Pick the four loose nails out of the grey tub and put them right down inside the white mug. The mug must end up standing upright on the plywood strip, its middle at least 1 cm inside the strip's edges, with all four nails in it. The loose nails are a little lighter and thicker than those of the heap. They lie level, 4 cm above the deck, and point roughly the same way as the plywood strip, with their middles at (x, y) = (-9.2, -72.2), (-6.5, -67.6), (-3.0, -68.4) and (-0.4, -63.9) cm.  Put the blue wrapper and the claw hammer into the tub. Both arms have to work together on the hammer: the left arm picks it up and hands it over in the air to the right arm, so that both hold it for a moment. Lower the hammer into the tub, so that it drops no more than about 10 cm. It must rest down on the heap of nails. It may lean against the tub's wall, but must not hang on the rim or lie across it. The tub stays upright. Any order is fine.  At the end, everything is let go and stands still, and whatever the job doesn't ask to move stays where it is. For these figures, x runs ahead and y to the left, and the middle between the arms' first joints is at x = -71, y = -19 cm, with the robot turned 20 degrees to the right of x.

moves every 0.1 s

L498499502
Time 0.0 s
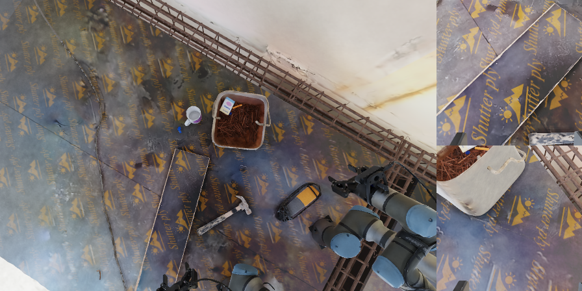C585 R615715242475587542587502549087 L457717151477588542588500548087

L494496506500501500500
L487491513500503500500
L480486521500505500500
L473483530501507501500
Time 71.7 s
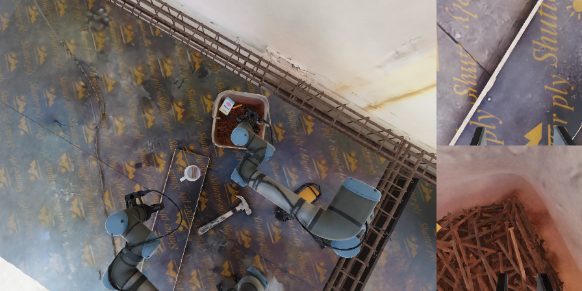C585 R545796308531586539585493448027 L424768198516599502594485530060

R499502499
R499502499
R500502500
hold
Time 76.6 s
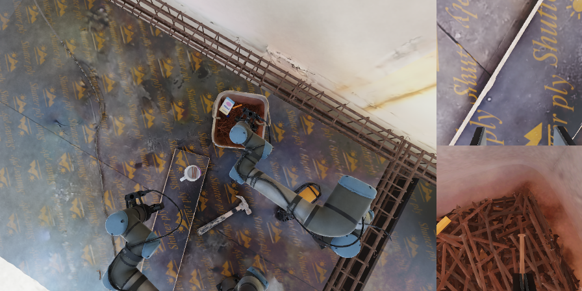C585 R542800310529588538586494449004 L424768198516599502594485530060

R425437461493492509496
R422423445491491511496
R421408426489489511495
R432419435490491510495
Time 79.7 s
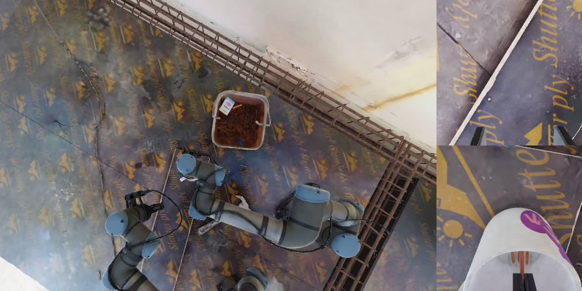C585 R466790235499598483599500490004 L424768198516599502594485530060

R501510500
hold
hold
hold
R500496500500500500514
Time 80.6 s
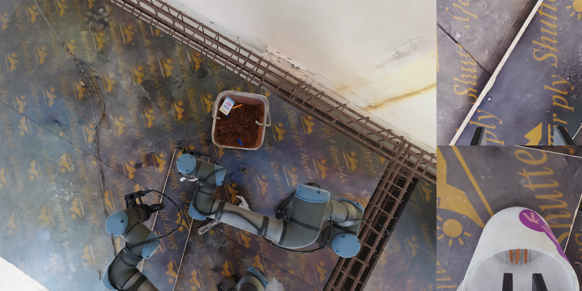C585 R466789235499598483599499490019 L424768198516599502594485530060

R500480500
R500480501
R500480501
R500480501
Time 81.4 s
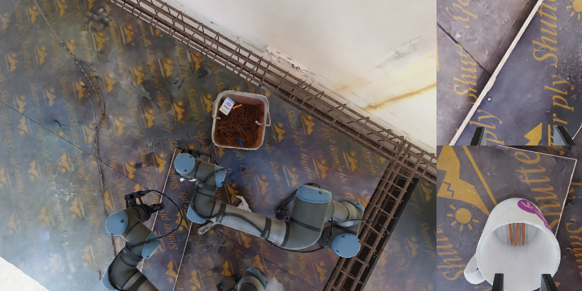C585 R466776235499598482599500490040 L424768198516599502594485530060

R500490500500501500522
R500495500500501500509
hold
hold
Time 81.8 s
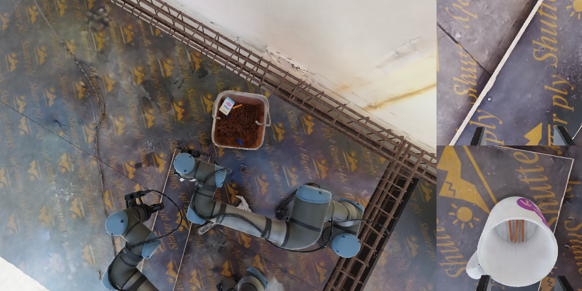C585 R466775235499598482599499489055 L424768198516599502594485530060

hold
R502493496501498500500
R508478482502493500500
R517457463504485500500
R529437445506477499500
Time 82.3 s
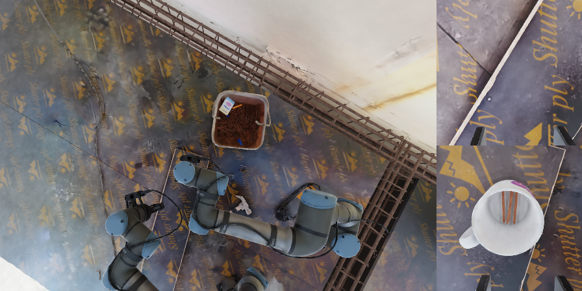C585 R470765227501599486600499501055 L424768198516599502594485530060

R542424433508471498500
R557416426510466498500
R572413426510463498500
R584415431510461497500
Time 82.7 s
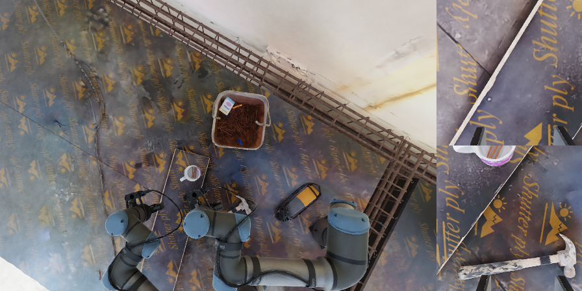C585 R492735200507600500590493543055 L424768198516599502594485530060

R593423440510460497500
R596433451510461497500
R594444464509463497500
R586456476508467496500
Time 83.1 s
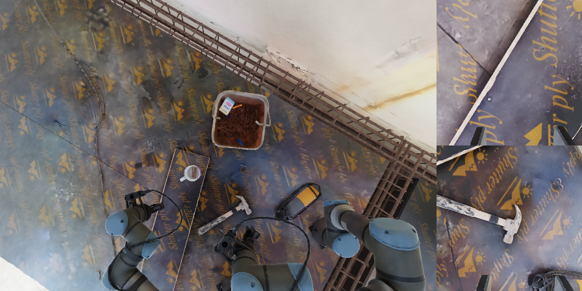C585 R526711183508598516559482579055 L424768198516599502594485530060

R573468486507472496500
R556478493506479497500
R534487497504487499500
R515495500502494500500
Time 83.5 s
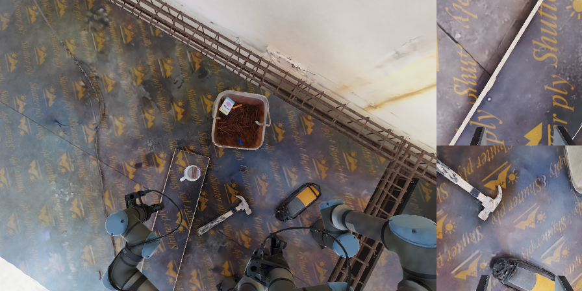C585 R544703180506597524538475589055 L424768198516599502594485530060

R504499500
hold
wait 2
L508503502500503500500
L531511506498512501500
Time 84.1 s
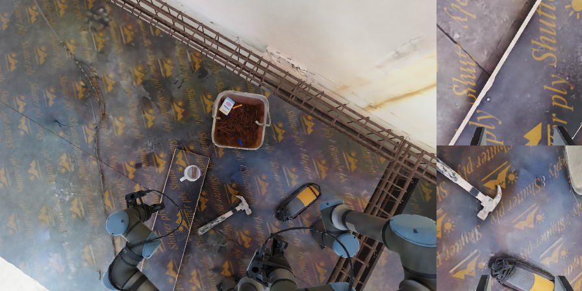C585 R545703180506597525537475590055 L426768199516599501595485527060

L563522510495524503500
L592532509492535506500
L611538501490544507500
L621541489489549508500
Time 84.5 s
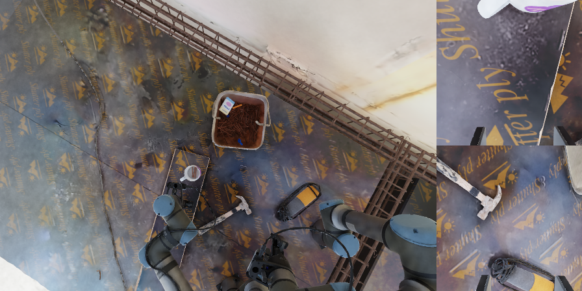C585 R545703180506597525537475590055 L460780200506599485598492483060

L621541476488552508500
L612538464488551509500
L597534456489548509500
L577527455491542508500
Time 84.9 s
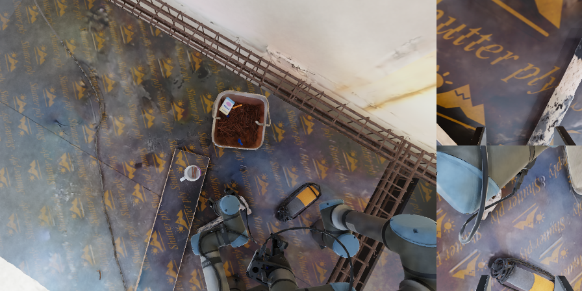C585 R545703180506597525537475590055 L496793189484596475574495433060

L555520461493533506500
L532512474495521504500
L513505488498509502500
L503501498
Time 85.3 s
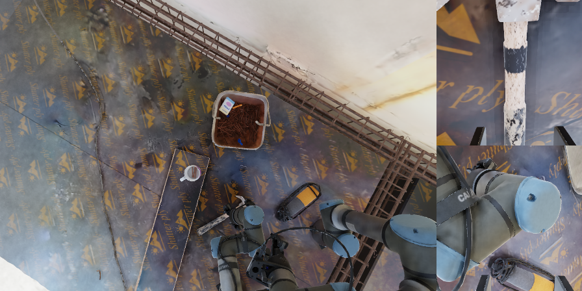C585 R545703180506597525537475590055 L511799178471592476550493414060

hold
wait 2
L497511498
L489536494
L482556487
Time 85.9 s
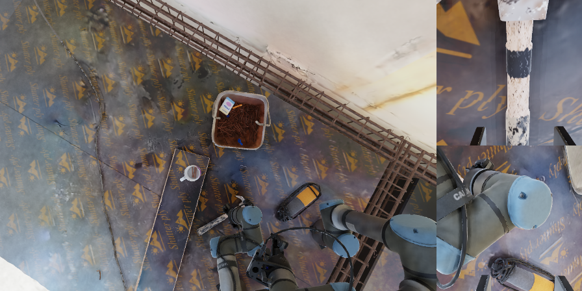C585 R545703180506597525537475590055 L508806177471593476550494414060

L483551485
L491526490
L498507497
hold
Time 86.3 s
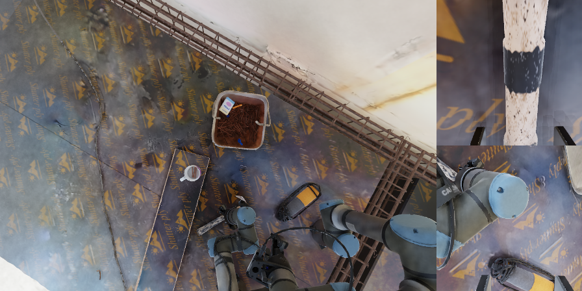C585 R545703180506597525537475590055 L505816174471593476550494414060

hold
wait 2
L500500500499500500460
L500500500499500500460
L500500500500500500460
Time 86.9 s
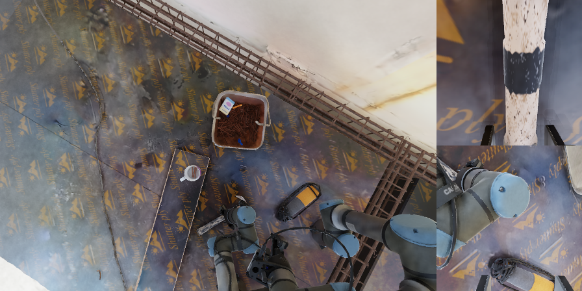C585 R545703180506597525537475590055 L505816174471592475550493414038

L500500500500500500460
L500500499500500500470
L500500499500500500471
L500500500500500500471
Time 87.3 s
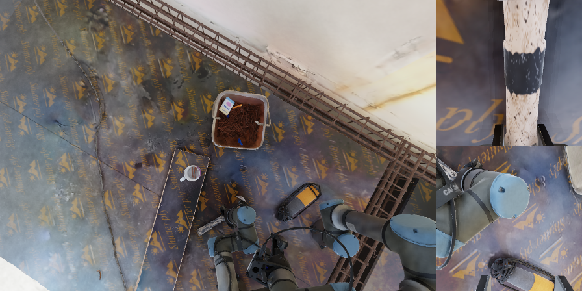C585 R545703180506597525537475590055 L505816174471592475550493414029

hold
hold
hold
hold
L500494500
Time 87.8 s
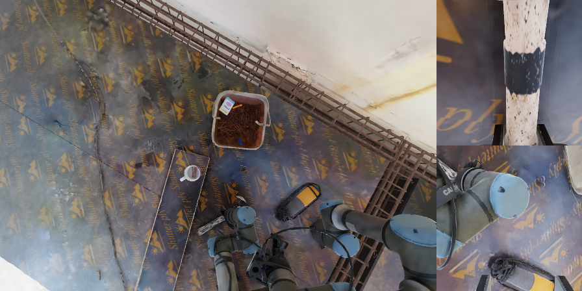C585 R545703180506597525537475590055 L505816174471592475550493414029

L500488500
L500483501
L500483501
L500488501
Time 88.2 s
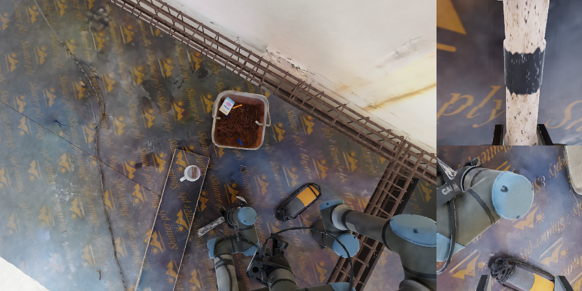C585 R545703180506597525537475590055 L505811174471592475550493414029

L500494501
L500498501
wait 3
L500499501500499499490
L502497501500496498490
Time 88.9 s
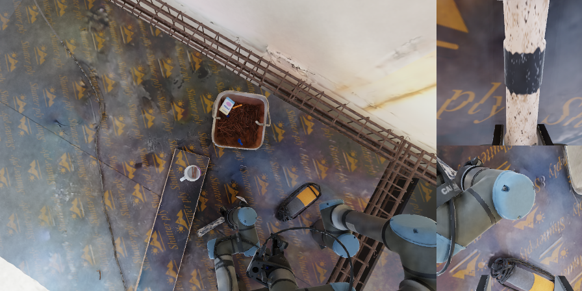C585 R545703180506597525537475590055 L505809174471592475551492414029

L505494503500491496490
L509491504500486495490
L511487505500481493490
L514482505499477492490
